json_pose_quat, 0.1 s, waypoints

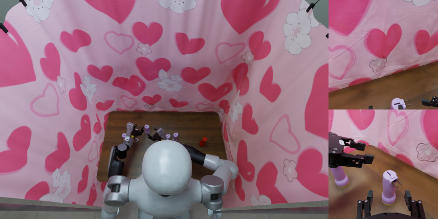R 439 100 128, 67 68 -30, 71 -70 -1, 62. L 456 197 178, 86 -29 -42, -32 -95 0, 50. Camera -90 7 1364, 51 0 -86, 1 -100 0
{"right": {"position": [0.439, 0.100, 0.128], "rotation": [0.230, -0.745, -0.309, -0.546], "gripper": 0.062}, "left": {"position": [0.456, 0.197, 0.178], "rotation": [0.088, 0.833, -0.136, 0.529], "gripper": 0.050}}

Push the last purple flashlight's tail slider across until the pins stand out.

{"right": {"position": [0.440, 0.097, 0.146], "rotation": [0.233, -0.741, -0.304, -0.552]}, "left": {"position": [0.457, 0.201, 0.182], "rotation": [0.086, 0.830, -0.135, 0.535]}}
